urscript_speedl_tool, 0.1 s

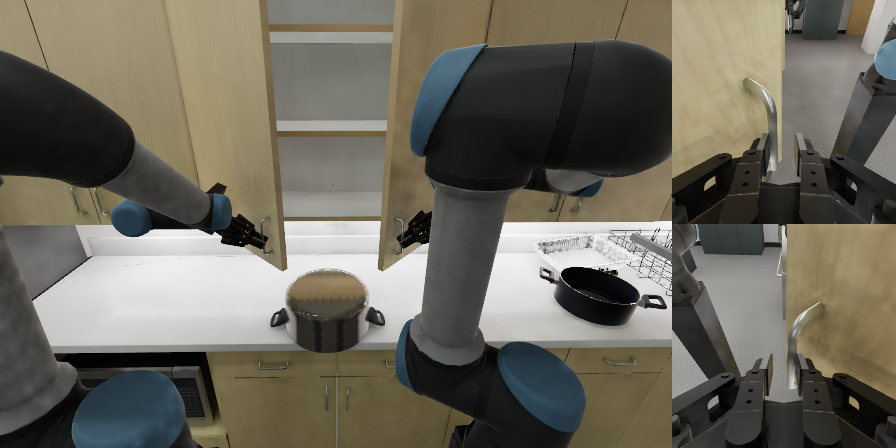R 181 374 724, -83 56 -7, -8 0 100, 22. L -199 375 721, 88 48 1, 1 0 -100, 22. Camera 800, 0 41 91, 100 0 0

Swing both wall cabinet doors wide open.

speedl(in_tool([-0.012, -0.020, -0.021, 0.07, -0.05, -0.01]), a=5) # right
rq_move(189) # right
speedl(in_tool([-0.010, 0.018, -0.019, -0.05, -0.01, 0.01]), a=5) # left
rq_move(190) # left
